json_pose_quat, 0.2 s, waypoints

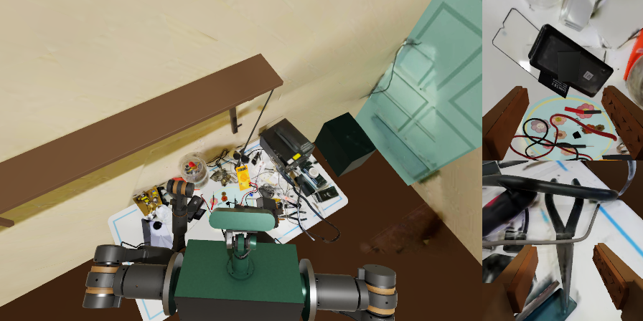R 330 -191 50, 10 -76 -64, -99 -12 -1, 37. L 335 284 139, 1 0 -100, 100 9 1, 47. Camera 11 -9 1367, 42 3 -91, 5 -100 -1
{"right": {"position": [0.330, -0.191, 0.050], "rotation": [0.278, 0.677, -0.603, 0.317], "gripper": 0.037}, "left": {"position": [0.335, 0.284, 0.139], "rotation": [0.003, 0.673, 0.739, 0.004], "gripper": 0.047}}

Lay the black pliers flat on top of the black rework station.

{"right": {"position": [0.331, -0.194, 0.044], "rotation": [0.278, 0.675, -0.605, 0.317], "gripper": 0.032}, "left": {"gripper": 0.048}}
